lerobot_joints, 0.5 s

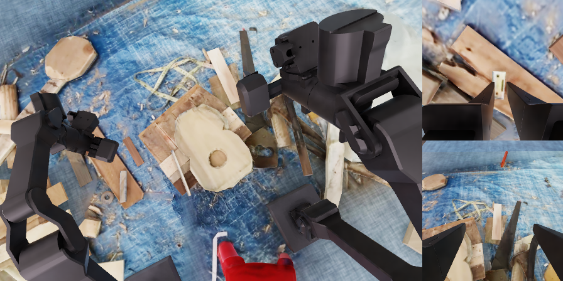R joints -1 69 73 -45 -1 0, 349 -231 326, 75 2 -66, 0 -100 -2, 86. L joints 0 138 108 -61 0 42, 456 232 25, -1 0 -100, -67 -74 1, 13. Camera 203 -36 719, 16 -9 -98, -45 -90 0
{"right_j1.pos": -0.6, "right_j2.pos": 69.5, "right_j3.pos": 73.4, "right_j4.pos": -44.8, "right_j5.pos": -1.5, "right_j6.pos": 0.1, "right_grip.pos": 100, "left_j1.pos": 0.1, "left_j2.pos": 138.2, "left_j3.pos": 108.3, "left_j4.pos": -60.7, "left_j5.pos": -0.2, "left_j6.pos": 42.2, "left_grip.pos": 15}

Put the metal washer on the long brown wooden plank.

{"right_j1.pos": -0.6, "right_j2.pos": 69.5, "right_j3.pos": 73.4, "right_j4.pos": -44.8, "right_j5.pos": -1.5, "right_j6.pos": 0.1, "right_grip.pos": 100, "left_j1.pos": 0.5, "left_j2.pos": 133.4, "left_j3.pos": 104.4, "left_j4.pos": -61.2, "left_j5.pos": -0.2, "left_j6.pos": 44.6, "left_grip.pos": 65}
